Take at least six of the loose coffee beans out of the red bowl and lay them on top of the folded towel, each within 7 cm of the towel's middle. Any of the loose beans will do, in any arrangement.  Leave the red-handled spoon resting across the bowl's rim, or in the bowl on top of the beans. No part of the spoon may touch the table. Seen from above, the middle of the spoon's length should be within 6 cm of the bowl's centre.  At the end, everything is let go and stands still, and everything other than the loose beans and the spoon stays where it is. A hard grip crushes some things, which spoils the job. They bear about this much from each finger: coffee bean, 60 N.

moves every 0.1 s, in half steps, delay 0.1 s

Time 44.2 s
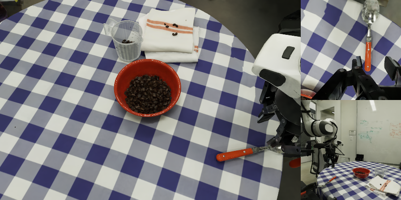C564 R557616285504600501520500402039e630464301

R501494492499498508500
R501496492497498507500
R502496494
R501498496
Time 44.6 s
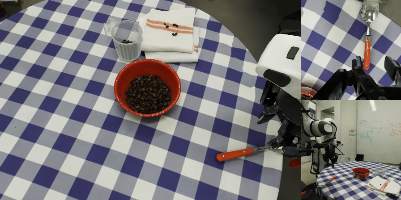C564 R557616284501600500521500402039e631464301

hold
hold
hold
hold
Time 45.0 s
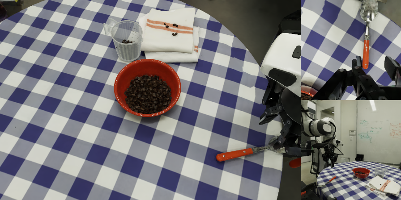C564 R557615283500600500521500402039e633464301

hold
R500530500
R500558500
R503590499
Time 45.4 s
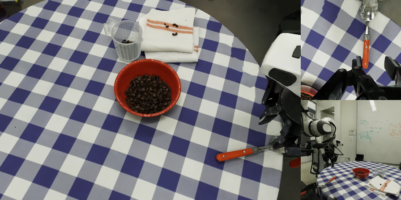C564 R557616283499600499521500402039e631465301

R504614500
R502620501
R501618503502500494500
R496604500
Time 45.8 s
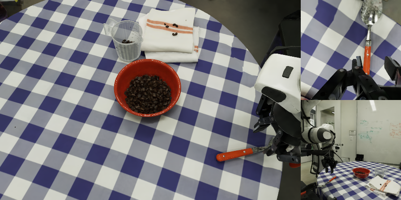C564 R558628283498600499522500402039e617468300

R491590496
R488572493
R488560493
R489542496
